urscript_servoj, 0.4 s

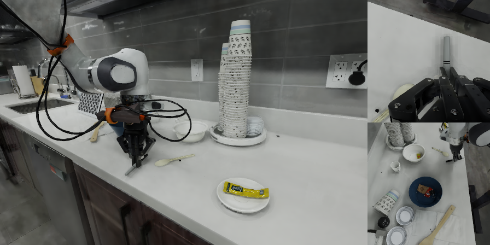R joints -21 14 11 -131 -13 134 -17, 474 -100 17, -19 -7 -98, -32 95 0, 11. Camera 136 -576 337, 74 59 -32, 61 -79 -5
servoj([-0.3700, 0.2407, 0.1967, -2.2818, -0.2261, 2.3449, -0.3033])
rq_move(224)

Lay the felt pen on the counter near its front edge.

servoj([-0.3741, 0.2655, 0.1989, -2.2457, -0.2242, 2.3365, -0.3299])
rq_move(255)
